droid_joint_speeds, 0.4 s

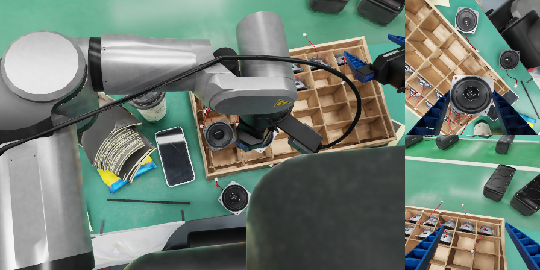R joints -2 -28 -23 -125 132 -73 75, 431 -312 226, 75 23 -62, 29 -96 -1, 101. L joints -94 29 -79 -98 -87 -73 -52, 278 -60 189, -11 -14 -98, -80 60 0, 66. Camera 122 70 873, 23 -2 -97, -9 -100 0

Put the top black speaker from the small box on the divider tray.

[0.00, 0.00, 0.00, 0.00, 0.00, 0.00, 0.00, 0.00, 0.18, -0.24, -0.27, 0.18, -0.25, 0.29, -0.02, 0.50]
